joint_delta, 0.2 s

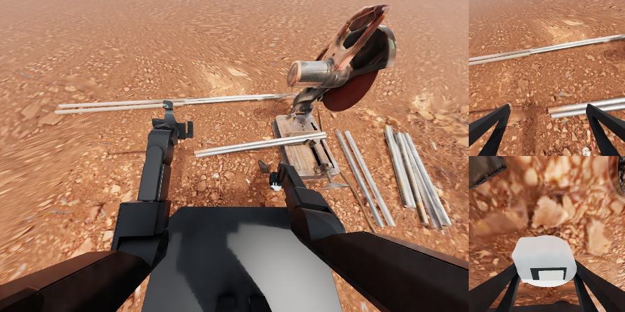R joints -18 0 -9 -38 0 -5 64, 454 -226 57, -15 4 -99, -21 -98 0, 63. L joints 9 -10 0 98 2 0 -48, 617 269 401, 86 8 -51, 2 -99 -13, 100. Torso joints 300. Base. Camera 217 24 826, 49 0 -87, 1 -100 0

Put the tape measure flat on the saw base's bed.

R526497504354507501626459 L500500500500500500500499
